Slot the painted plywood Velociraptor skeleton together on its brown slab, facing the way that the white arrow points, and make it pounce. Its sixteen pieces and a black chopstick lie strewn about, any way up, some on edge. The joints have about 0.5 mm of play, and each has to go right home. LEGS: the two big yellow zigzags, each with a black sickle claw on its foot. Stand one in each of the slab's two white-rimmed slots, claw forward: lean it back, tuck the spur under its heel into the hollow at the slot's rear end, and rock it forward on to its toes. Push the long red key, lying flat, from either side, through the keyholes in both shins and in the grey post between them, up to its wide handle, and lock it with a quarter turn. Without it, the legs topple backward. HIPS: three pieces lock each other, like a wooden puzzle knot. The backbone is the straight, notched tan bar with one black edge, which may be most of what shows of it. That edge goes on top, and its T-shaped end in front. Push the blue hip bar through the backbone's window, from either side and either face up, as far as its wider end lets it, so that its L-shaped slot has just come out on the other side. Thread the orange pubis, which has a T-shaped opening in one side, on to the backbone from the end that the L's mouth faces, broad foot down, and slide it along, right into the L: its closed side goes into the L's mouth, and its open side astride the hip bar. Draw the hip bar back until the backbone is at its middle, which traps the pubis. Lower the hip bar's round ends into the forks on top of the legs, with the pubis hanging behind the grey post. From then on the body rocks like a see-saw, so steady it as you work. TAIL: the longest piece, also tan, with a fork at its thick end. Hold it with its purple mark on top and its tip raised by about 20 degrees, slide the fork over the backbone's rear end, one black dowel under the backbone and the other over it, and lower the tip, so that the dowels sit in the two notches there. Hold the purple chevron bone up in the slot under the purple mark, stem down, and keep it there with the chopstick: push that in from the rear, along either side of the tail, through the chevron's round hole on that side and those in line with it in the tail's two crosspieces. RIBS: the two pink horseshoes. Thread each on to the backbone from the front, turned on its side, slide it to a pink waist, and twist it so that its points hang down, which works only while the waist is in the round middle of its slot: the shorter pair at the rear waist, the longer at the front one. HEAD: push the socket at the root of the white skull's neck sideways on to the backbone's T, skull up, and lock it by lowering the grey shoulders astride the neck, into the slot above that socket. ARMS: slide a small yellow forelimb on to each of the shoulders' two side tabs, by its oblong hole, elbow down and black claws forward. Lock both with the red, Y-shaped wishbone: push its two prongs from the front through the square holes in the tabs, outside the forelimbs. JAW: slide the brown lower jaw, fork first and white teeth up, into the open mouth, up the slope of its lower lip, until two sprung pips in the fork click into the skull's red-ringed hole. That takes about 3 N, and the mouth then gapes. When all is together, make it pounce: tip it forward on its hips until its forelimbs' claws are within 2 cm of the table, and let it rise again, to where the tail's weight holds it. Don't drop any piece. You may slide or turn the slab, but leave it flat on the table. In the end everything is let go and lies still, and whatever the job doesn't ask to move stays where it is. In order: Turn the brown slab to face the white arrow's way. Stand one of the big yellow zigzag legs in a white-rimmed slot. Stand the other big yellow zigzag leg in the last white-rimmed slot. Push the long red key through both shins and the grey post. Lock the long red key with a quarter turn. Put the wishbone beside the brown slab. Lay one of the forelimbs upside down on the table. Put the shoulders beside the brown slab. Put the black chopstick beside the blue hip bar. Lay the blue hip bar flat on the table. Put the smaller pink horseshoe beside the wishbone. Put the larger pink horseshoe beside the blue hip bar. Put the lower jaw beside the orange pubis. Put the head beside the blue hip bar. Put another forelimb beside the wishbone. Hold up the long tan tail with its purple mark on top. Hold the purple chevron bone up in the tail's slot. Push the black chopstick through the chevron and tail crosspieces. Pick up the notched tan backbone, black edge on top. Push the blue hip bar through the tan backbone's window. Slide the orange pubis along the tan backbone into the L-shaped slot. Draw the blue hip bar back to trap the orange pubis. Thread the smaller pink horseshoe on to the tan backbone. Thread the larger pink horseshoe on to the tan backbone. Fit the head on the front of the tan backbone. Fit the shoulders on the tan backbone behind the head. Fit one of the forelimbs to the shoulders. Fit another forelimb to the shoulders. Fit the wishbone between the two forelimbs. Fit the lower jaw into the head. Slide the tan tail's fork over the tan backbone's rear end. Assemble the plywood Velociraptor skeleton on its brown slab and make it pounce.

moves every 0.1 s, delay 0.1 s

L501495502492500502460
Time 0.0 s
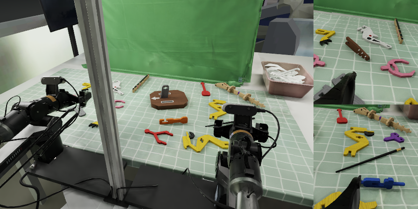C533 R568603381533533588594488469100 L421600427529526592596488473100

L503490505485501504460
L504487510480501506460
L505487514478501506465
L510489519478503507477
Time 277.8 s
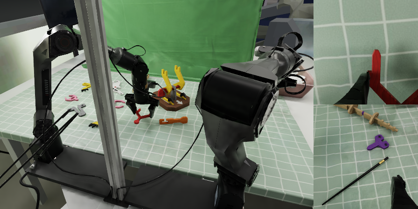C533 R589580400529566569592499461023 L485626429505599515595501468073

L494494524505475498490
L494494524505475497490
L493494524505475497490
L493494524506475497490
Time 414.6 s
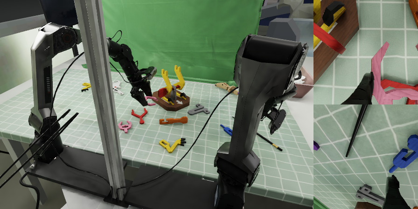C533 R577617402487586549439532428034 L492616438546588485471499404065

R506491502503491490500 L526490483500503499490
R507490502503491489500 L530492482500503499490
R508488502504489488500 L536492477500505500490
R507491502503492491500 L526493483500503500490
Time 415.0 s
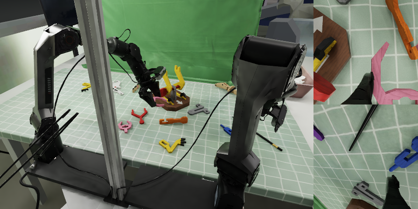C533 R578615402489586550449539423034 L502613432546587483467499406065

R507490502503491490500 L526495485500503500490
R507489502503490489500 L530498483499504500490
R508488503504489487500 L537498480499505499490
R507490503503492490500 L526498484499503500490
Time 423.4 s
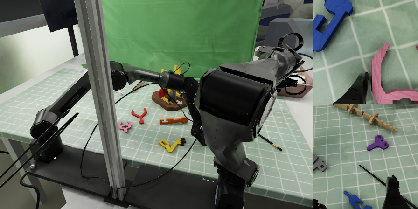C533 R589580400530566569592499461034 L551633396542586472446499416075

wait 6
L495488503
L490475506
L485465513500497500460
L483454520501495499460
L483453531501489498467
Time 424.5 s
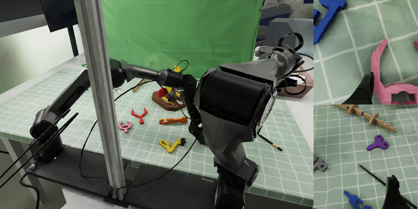C533 R589580400530566569592499461034 L547630396539587472446497416065

L482457536501485498468
L480463537501483498468
L478466537501482498490
L478466537501482497490
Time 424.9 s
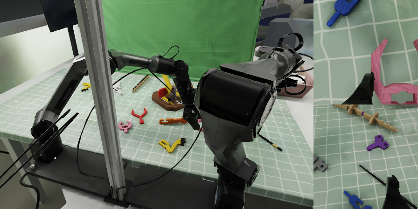C533 R589580400530566569592499461034 L541620406542588477458496409065

L479466536502482497490
L478465535502482496490
L476466535502481496490
L476467533502482496490
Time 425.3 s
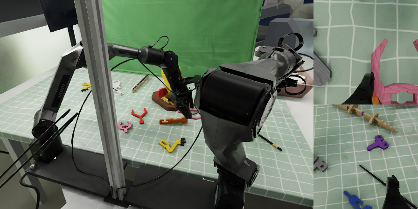C533 R589580400530566569592499461034 L533614415544589486476496403065

L474469533502481496490
L472471533502481496490
L475474530502483496490
L475476532502481496490
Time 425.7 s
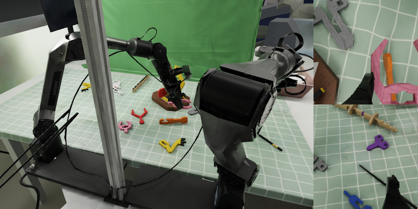C533 R589580400530566569592499461034 L523608424546589494495496400065

L473478533502480496490
L477480529503483496490
L476482530503482496490
L474484532503480497490
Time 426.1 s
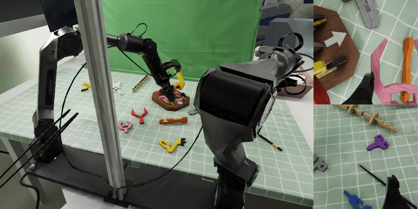C533 R589580400530566569592499461034 L515606433546589503513497401065

L479485527502483497490
L477486530503481497490
L475487532503480497490
L480487527503483496490
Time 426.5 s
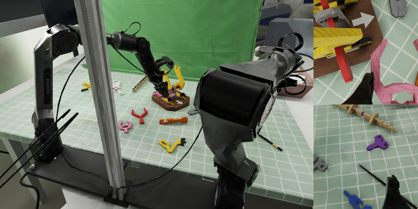C533 R589580400530566569592499461034 L507606440543590511532497405065

L478487529503482496490
L475488531503480496490
L480487525503484497490
L476488527504483497490
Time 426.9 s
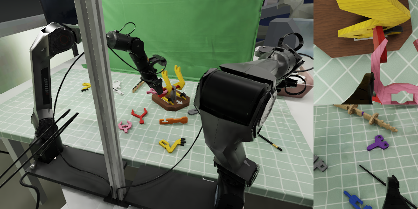C533 R589580400530566569592499461034 L499606448539590519550497413065

L473488529504481496490
L479488524504484496490
L475488526504482496490
L471490527504480497490
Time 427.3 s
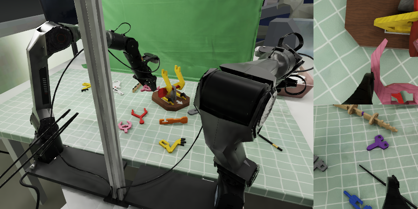C533 R589580400530566569592499461034 L492607455535590527565498424065

L477489522504484496490
L474489524504483496490
L471491525504481496490
L478490520504484496490
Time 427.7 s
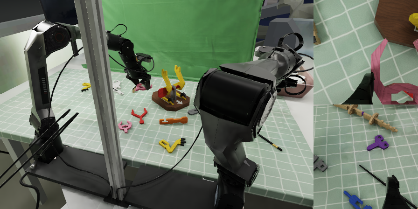C533 R589580400530566569592499461034 L483609461529590533578498437065

L474491521504483497490
L470493522503481497490
L464495523503477497490
L460496524503475497490
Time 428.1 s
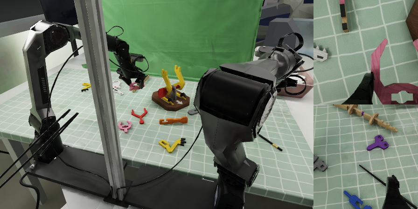C533 R589580400530566569592499461034 L474611466521590538589498454065

L460497522503475497490
L460498521503475497490
L460499520503475498490
L460500518503475498490
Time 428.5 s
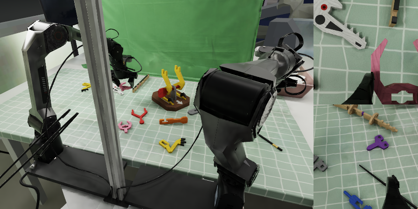C533 R589580400530566569592499461034 L461614472510591541598498480065

L459501517503475499490
L457504514503475499490
L456504512503475500490
L455504511503474500490
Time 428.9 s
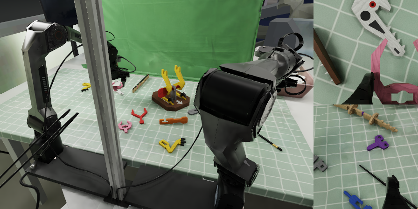C533 R589580400530566569592499461034 L448616476498590544600498508065

L469500508503482500490
L472500506503484500490
L473500505503485500490
L472500506503485500490
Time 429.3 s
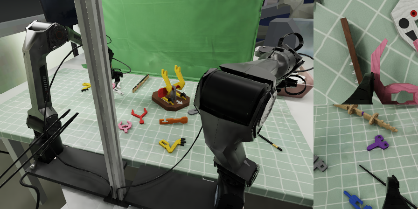C533 R589580400530566569592499461034 L438619478489589543596498528065

L479498505503489500490
L482497504503491501490
L483496503503492501490
L483497503503492501490
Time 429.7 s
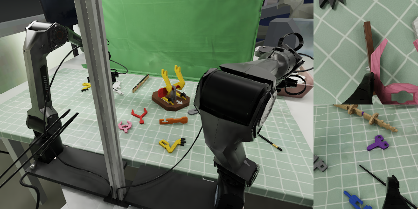C533 R589580400530566569592499461034 L432620479484589543592498539065

L484497503502492500490
L486496503502493500490
L487496502502493500490
L487496502503494501490
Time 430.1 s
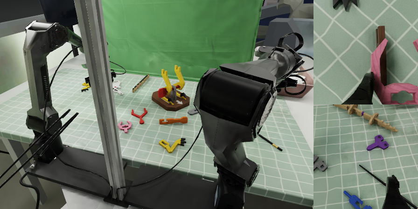C533 R589580400530566569592499461034 L428621480480588543589497546065

L487496502502494501490
L490496502502496501490
L493495502502497500490
L495494503
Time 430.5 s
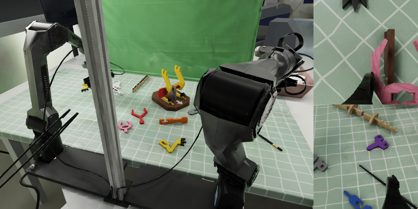C533 R589580400530566569592499461034 L426621480478588542586498550065

L495494503
L496494503
L496494503
L497494502
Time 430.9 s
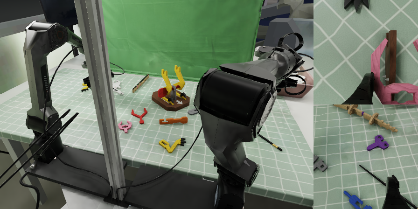C533 R589580400530566569592499461034 L425621480478588542586497551065

L498495502
L499495501
L500496501
L500497501
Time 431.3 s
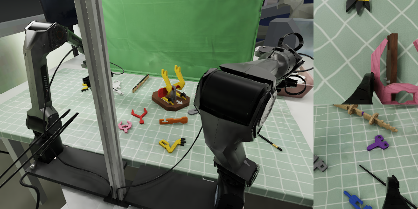C533 R589580400530566569592499461034 L425620480477587543586497551065

hold
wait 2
L498508504
L496515507499500501490
L496516507
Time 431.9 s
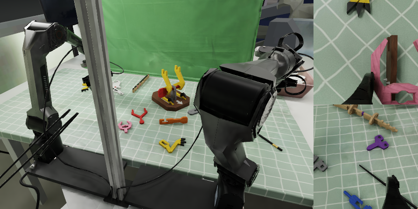C533 R589580400530566569592499461034 L424620481477587543585497552065

L498519507
L499517508
L499516508
L499515507500501500490
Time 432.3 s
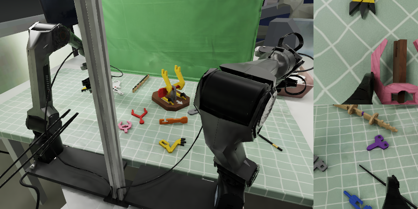C533 R589580400530566569592499461034 L422625482475587542585499552065

L500512505
L502515503
L502517502
L501520502
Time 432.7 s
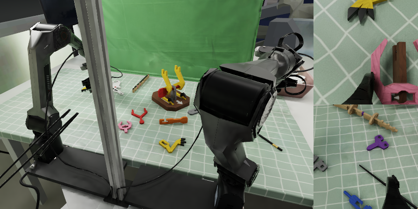C533 R589580400530566569592499461034 L421625484475586544585498552065

L501522501
L501522500497500500490
L502522498496500500490
L502522497496500500490
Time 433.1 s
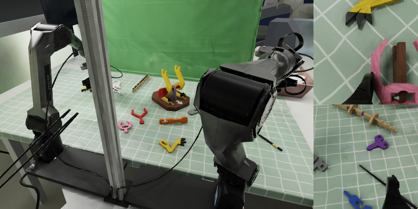C533 R589580400530566569592499461034 L421625486475585546585497552065

L502522496495501499490
L502522495495501499490
L502522495495501500490
L502521495495500500490
L502522495495500499490
L502522495495501500490
L503522494495501500490
L503525493494501499490
L503528492494501499490
L503529492493501499490
L503532491493501499490
L504534490492501499490
L503535490492501499490
L504535490492501499490
L503535490492501499490
L503535490492501499490
L503535490492501500490
L503535490492501499490
L503535490492501499490
L503535490492501499490
L503535490492501499490
L503535490492501499490
L503535490492501499490
L503535490492501499490
L503535490492501499490
L503535490492501499490
L504510492496501500490
L505486495500500500490
L506481492
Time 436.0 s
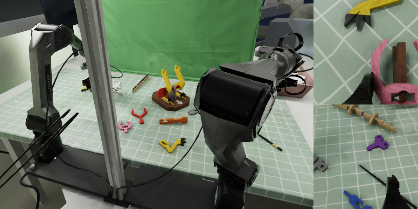C533 R589580400530566569592499461034 L421625486475585546585497552065

L507477489
L509477489
L510478489
L509486493
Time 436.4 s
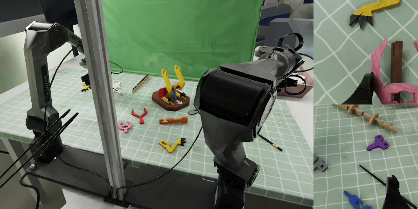C533 R589580400530566569592499461034 L422618483474585546585497553065

L507493496
L506499498
L505500499
L505500499
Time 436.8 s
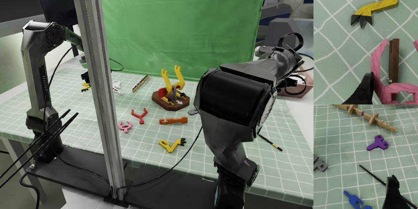C533 R589580400530566569592499461034 L423616482474585545585497553065

L505500499
L504500499
L503500500
hold
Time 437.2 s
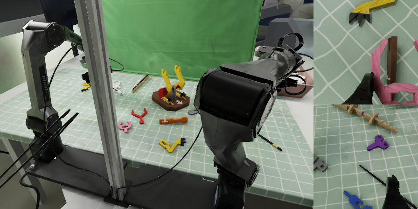C533 R589580400530566569592499461034 L424616482475586545585497553065

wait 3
L500504499
L500507498499501500490
L501510498498501499490
L500513497497501500490
L500514497497500500490
L500516496497500500490
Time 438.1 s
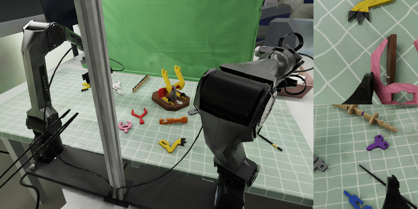C533 R589580400530566569592499461034 L424616481475586544585498553065

L500514497
L500511498
L501509499
L500508499
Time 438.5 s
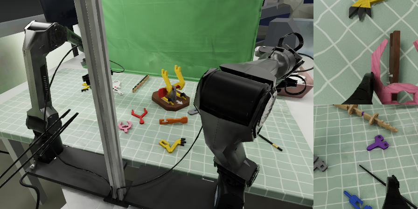C533 R589580400530566569592499461034 L424618481475587543585499552065

L500508499
L500506499
L500503499
hold
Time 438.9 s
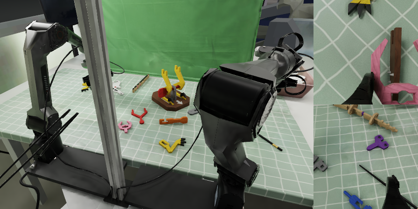C533 R589580400530566569592499461034 L424620480475587542585499552065

hold
hold
L497508507
L496515513499501500490
L496514513
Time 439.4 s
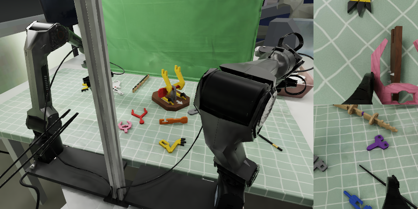C533 R589580400530566569592499461034 L424622481475588542585499552065

L495511514
L496507514
L496506514
L495507512
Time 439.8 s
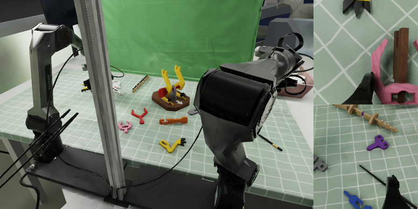C533 R589580400530566569592499461034 L423626484476588541585499552065

L496509510
L496511507
L496514504
L496517503
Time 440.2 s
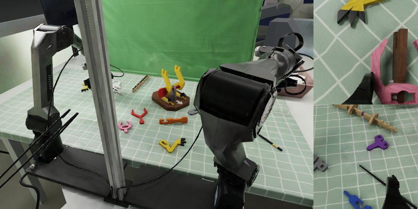C533 R589580400530566569592499461034 L423626487476587543586498551065

L496519502
L496518500
L496518498497500500490
L497518497496500500490
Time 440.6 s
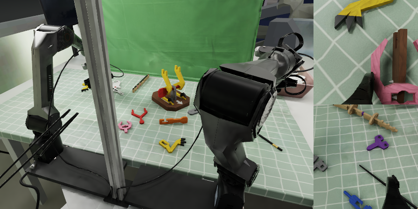C533 R589580400530566569592499461034 L423626489477586545586497551065

L497518497496500501490
L497518496496500501490
L497518496496500501490
L497518496496500501490
L497518495495500501490
L497519495495500501490
L497519495495500501490
L496522493495499501490
L495524492494499501490
L495525492494500501490
L495527491493500501490
